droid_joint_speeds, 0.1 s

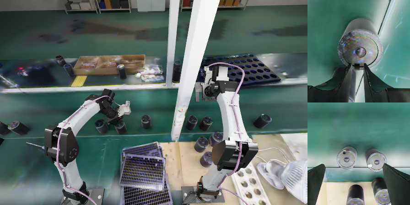R joints -8 103 113 -61 -5 -6, 434 -356 264, 63 0 -78, 0 -100 0, 87. L joints -16 114 98 -63 18 58, 385 176 103, 8 -35 -93, -97 -26 1, 17. Camera -56 -66 852, 62 0 -78, -2 -100 -1

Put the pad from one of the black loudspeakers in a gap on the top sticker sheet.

[0.00, 0.00, 0.00, 0.00, 0.00, 0.00, 0.00, 0.00, -0.01, -0.01, 0.01, 0.00, 0.00, 0.82]
